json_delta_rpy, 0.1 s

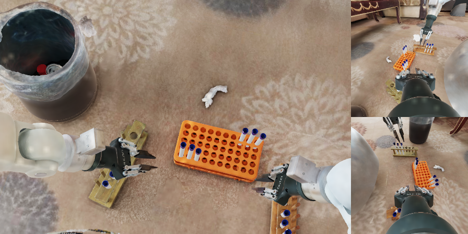R 391 -126 159, 6 49 -87, 100 -8 2, 24. L 353 128 206, 33 -63 -71, -89 -46 -1, 24. Camera 87 -15 1212, 36 12 -92, 31 -95 0

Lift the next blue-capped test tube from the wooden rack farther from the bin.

{"right": {"position": {"x": -4.2, "y": -16.5, "z": -0.1}, "rotation": {"roll": -1.7, "pitch": 0.0, "yaw": 1.3}, "grip": 0.25}, "left": {"grip": 0.25}}
